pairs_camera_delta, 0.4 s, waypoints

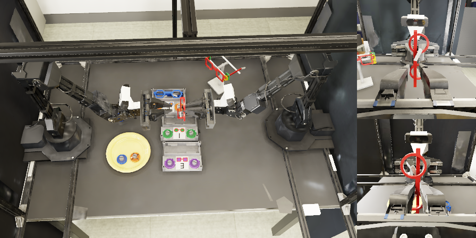R 26 -40 1137, -99 -4 -15, -5 -86 51, 7. L -35 -40 1134, 99 -11 -8, 5 85 -53, 17. Camera 1175, 0 -52 -86

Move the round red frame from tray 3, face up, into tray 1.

R: position x=-8 y=-11 z=+35 rotation rx=+2.6 ry=+24.4 rz=-12.4 grip=-7 | L: position x=-59 y=-8 z=-19 rotation rx=-1.2 ry=-18.5 rz=+12.4 grip=+1
